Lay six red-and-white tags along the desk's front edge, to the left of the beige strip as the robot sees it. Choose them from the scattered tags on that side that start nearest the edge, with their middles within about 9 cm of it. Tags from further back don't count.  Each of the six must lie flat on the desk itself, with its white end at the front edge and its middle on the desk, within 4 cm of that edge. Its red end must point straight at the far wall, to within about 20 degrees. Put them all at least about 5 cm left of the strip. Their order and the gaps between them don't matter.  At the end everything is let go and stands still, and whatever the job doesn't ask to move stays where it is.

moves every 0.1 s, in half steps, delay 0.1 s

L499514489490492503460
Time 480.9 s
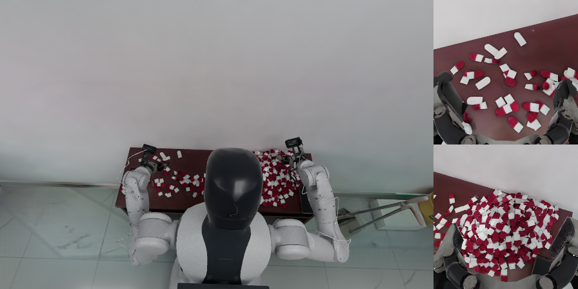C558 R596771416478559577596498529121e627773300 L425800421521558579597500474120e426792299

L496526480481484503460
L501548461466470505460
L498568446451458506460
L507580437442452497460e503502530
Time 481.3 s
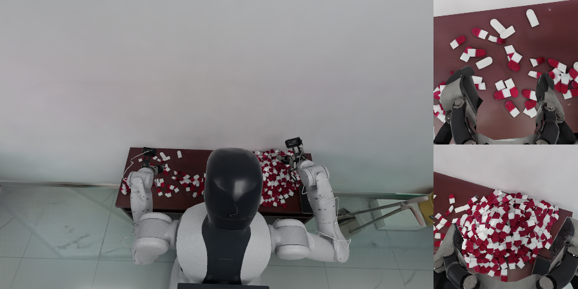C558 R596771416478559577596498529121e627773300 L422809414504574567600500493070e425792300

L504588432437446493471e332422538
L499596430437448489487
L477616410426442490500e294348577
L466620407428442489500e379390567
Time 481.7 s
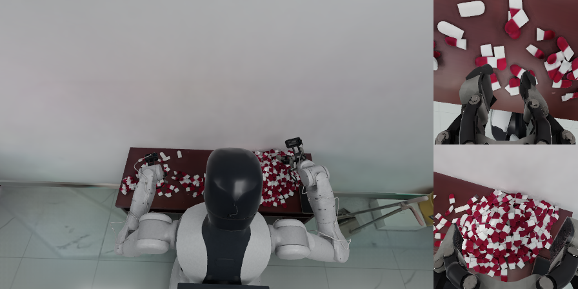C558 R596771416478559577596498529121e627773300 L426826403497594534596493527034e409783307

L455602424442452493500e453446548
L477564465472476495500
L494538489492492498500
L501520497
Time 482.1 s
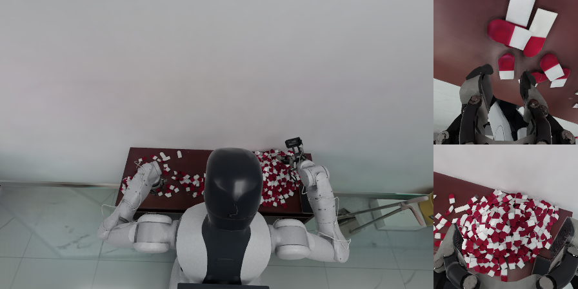C558 R596771416478559577596498529121e627773300 L420843391499600502585500552034e396772315

L500510496e494492506
L501504497e491488505
L494500501
hold
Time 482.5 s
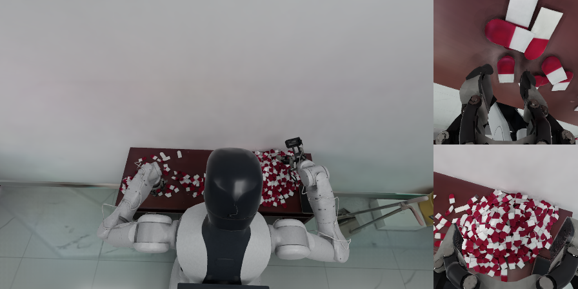C558 R596771416478559577596498529121e627773300 L421845390499600501585500553034e396772315

hold
hold
hold
L500506500
L499512498
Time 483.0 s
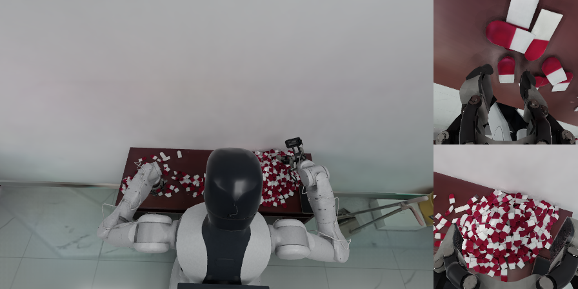C558 R596771416478559577596498529121e627773300 L420845391499600501585500553034e396771316

L501512497
L503510496e490488507
L504508498e487484509
L496506500
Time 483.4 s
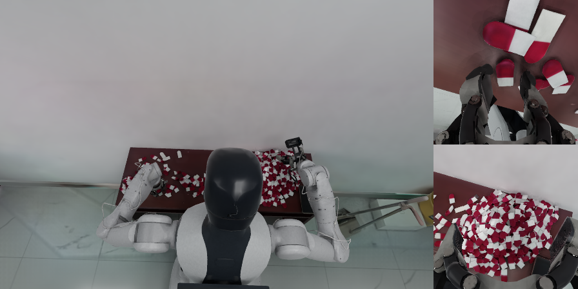C558 R596771416478559577596498529121e627773300 L421847390500600501585500553034e396771316

L500506500
L501506497
L502506499
L504508498e493490508
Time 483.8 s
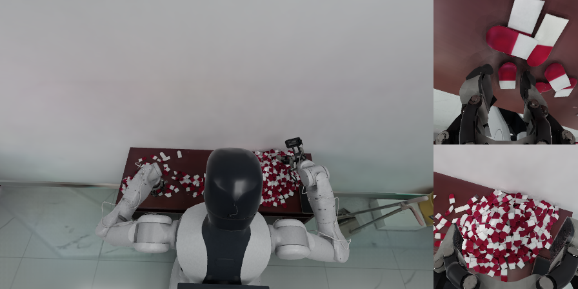C558 R596771416478559577596498529121e627773300 L420848391499600501585500553034e395770317

L504508498e493488508
L496506500
L499508498
L500500500
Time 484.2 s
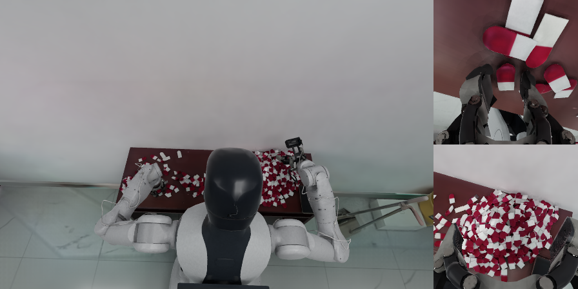C558 R596771416478559577596498529121e627773300 L420849391499600501585500553034e394769317

hold
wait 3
L499498498
L498494496
L498494496
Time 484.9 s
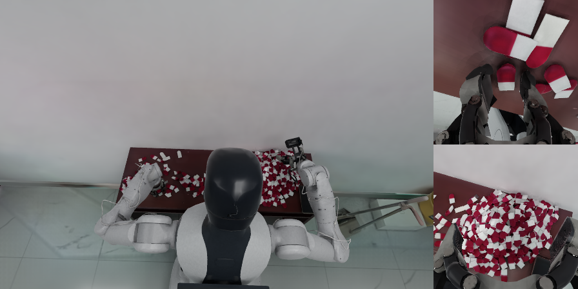C558 R596771416478559577596498529121e627773300 L420849391499600501585500553034e394768318

hold
hold
hold
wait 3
L500500500500500500474
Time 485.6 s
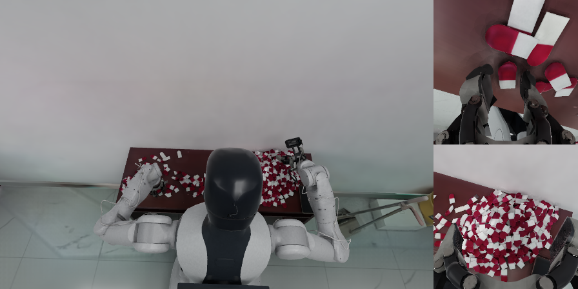C558 R596771416478559577596498529121e627773300 L420848390499600501585500553034e393768317

L500500500500500500474
L500500500500500500485
L500500500500500500489
L500500500500500500489
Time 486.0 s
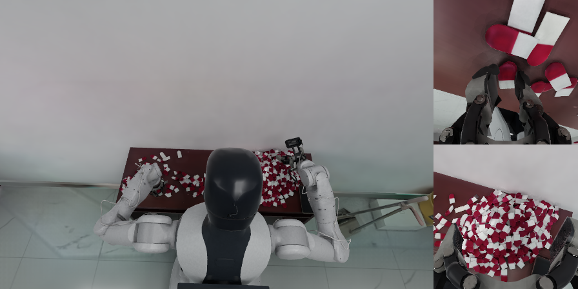C558 R596771416478559577596498529121e627773300 L420848390499600501585500553020e393768317

L500500500500500500489
L499496498
L496490497500502500490
L482484492500512500490
L471482484500520500490
L462486480500520500490
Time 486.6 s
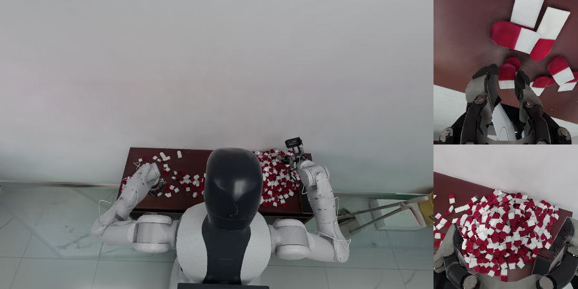C558 R596771416478559577596498529121e627773300 L418846389499600501588500548020e391765316

L463492477500522500490e471458484
L475498488501512502490e480468493
L488502495
hold
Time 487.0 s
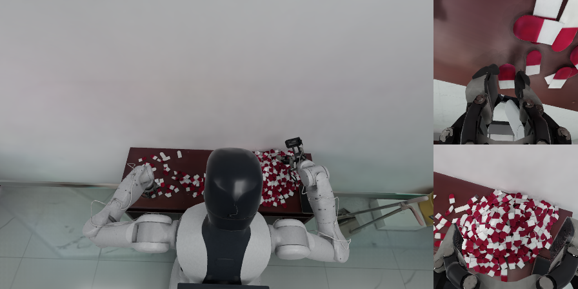C558 R596771416478559577596498529121e627773300 L412844386499600501593500538020e387759313

hold
hold
L475500488500516500490
L451502472500532500490
L419508455501546502490
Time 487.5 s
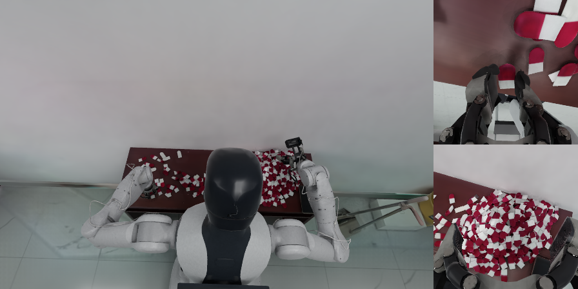C558 R596771416478559577596498529121e627773300 L408844384500600502597499526020e385755311

L406514444498554501490
L429520457497536504490
L461522473499516503490
L487516489
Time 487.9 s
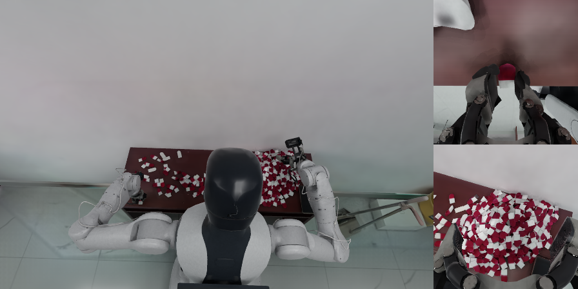C558 R596771416478559577596498529121e627773300 L396847377500600502600500500020e380747307

L492510493
L497506499
L502504499
hold
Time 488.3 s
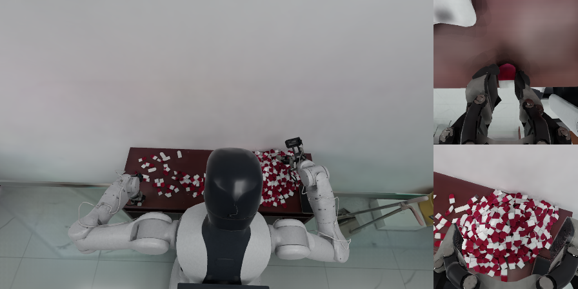C558 R596771416478559577596498529121e627773300 L395848376500600502600500498020e380746306

hold
hold
L501500502500500500515
L500500500500500500515
L500490500500500500511
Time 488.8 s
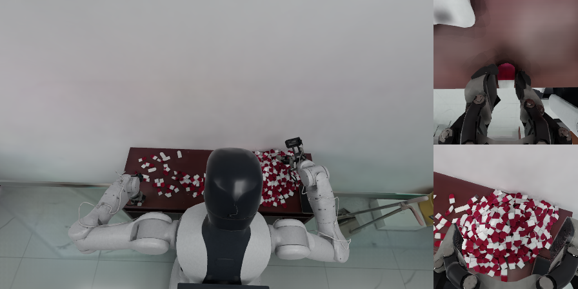C558 R596771416478559577596498529121e627773300 L395849376500600502600500498027e380746307

L500482500
L518476513498488501500
L537476523498476501500
L577484550504464498500
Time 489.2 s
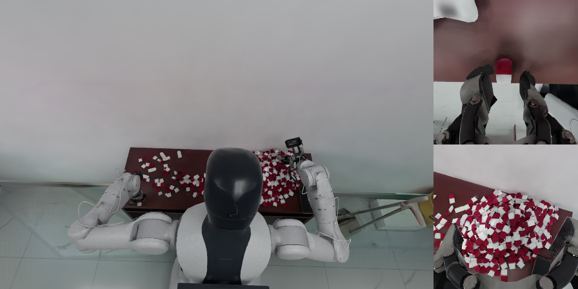C558 R596771416478559577596498529121e627773300 L397845377499600501600501505033e381748308

L599494562502452499500
L609498564503452496500
L598498563503456496500
L560506540501472497500
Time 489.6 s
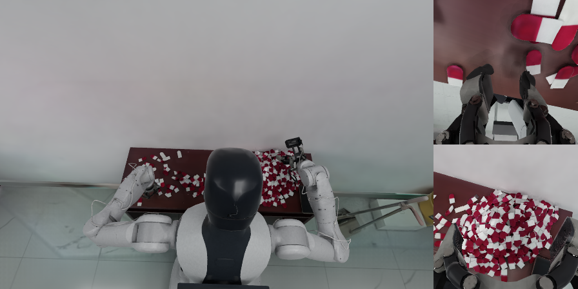C558 R596771416478559577596498529121e627773300 L415845387498600501592501538033e388760314

L532512521501488497500
L506518506e504502512
L502520504e500498509
L496514500
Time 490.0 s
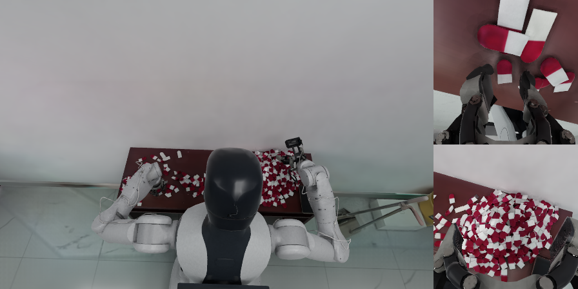C558 R596771416478559577596498529121e627773300 L421847391500600501588499547033e392765319

L497508499
hold
hold
hold
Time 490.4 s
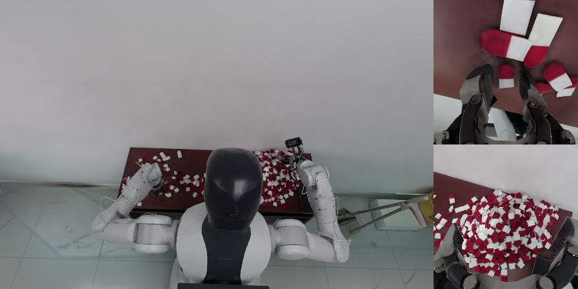C558 R596771416478559577596498529121e627773300 L421849391499600501588500547033e392765319

hold
L500502500500500500475
L500502500500500500475
L500502500500500500484
L500500500500500500491
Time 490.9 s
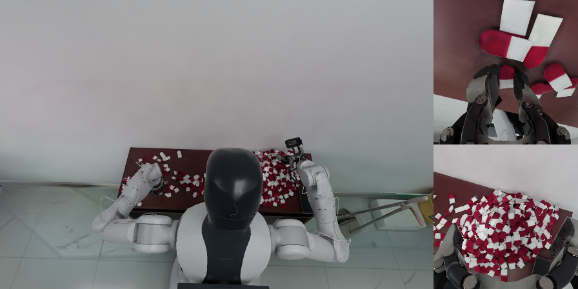C558 R596771416478559577596498529121e627773300 L421849391499600502588500547017e392765319

L500500500500500500491
L500500500500500500491
L500490500
L500480500
L486474487500512500490
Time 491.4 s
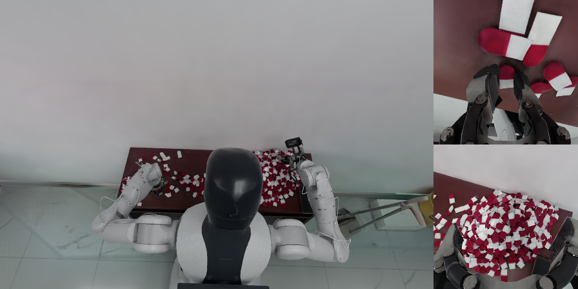C558 R596771416478559577596498529121e627773300 L421848391500600501588500547017e391764318

L474472478501522502490
L456484456501538502490
L447496440500552500490
L440508435499550503490
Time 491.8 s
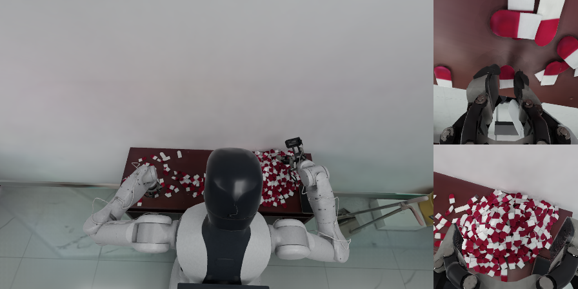C558 R596771416478559577596498529121e627773300 L416844385501600502597499526017e386757315

L444514439499546503490
L465516460498528501490
L480518479499512503490
L493512495
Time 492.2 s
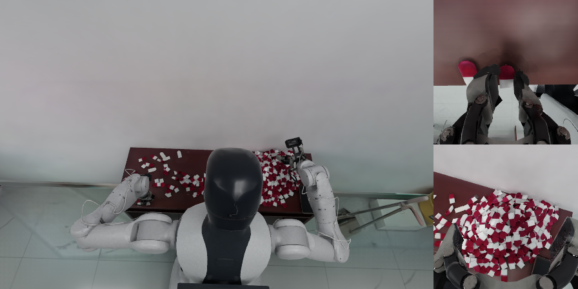C558 R596771416478559577596498529121e627773300 L408847376501600502600499499017e381748309

L495508496
L496504502
hold
hold
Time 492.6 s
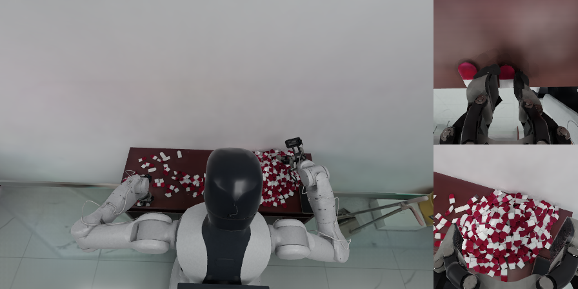C558 R596771416478559577596498529121e627773300 L407849375500600502600500498017e381748308

hold
L498500501500500500517
L498498501500500500517
L498490501500498500513
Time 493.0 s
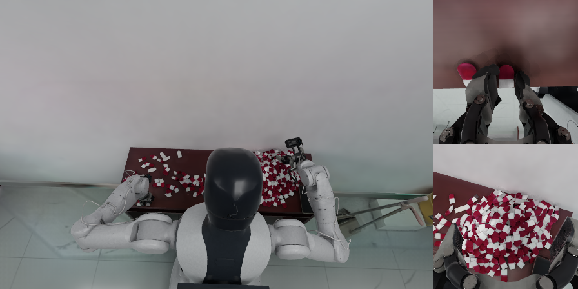C558 R596771416478559577596498529121e627773300 L407849375500600502600500498025e381748308

L496482502
L527474517500490500500
L557472530500480500500
L603482556502468499500
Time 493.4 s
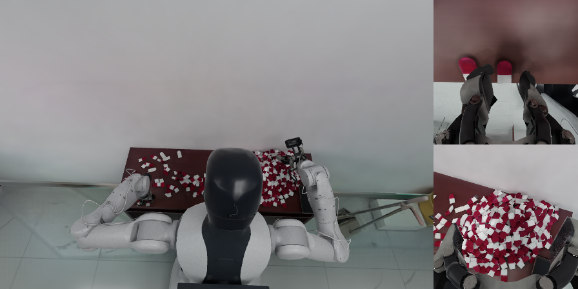C558 R596771416478559577596498529121e627773300 L410846376499600500600501504033e382750310

L627492568502458499500
L620494562504466495500
L588492550503476496500
L544494526502486499500
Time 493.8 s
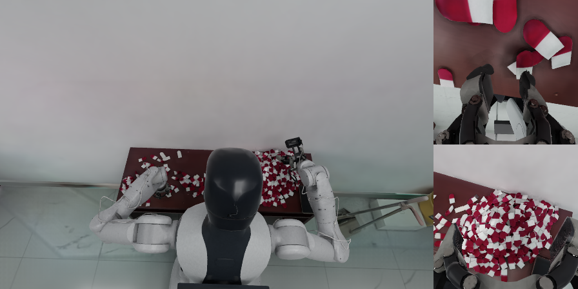C558 R596771416478559577596498529121e627773300 L431845386499600501595501530033e391764319

L516496512
L500498504
L499498503
L499498503
L499496503
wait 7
L501508502500502500500
L501516502500504500500
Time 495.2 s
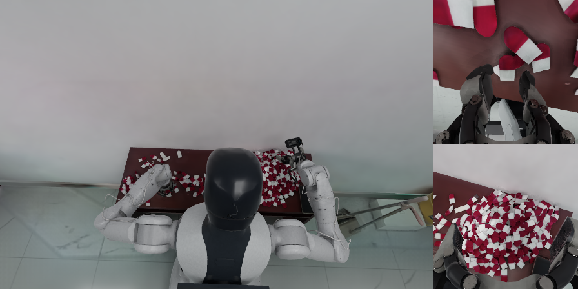C558 R596771416478559577596498529121e627773300 L434844389499600502594500533033e393766322

L503520501
L504520498
L503516496e499496507
L502512495e497492506
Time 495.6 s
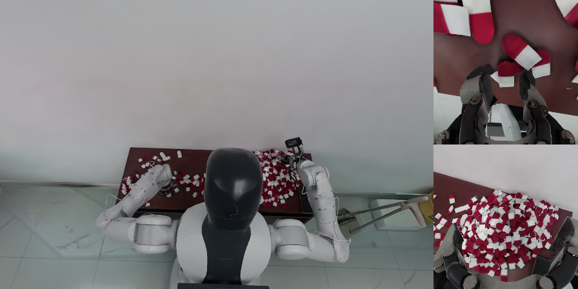C558 R596771416478559577596498529121e627773300 L435847390500600502595499532033e394767322

L496504500
L497502499
hold
hold
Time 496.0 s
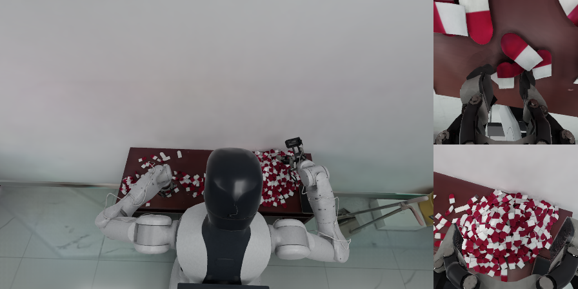C558 R596771416478559577596498529121e627773300 L435848389500600502595500532033e394766323

hold
hold
L499504498
L499506498
L502504499
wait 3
L502502499499500498475
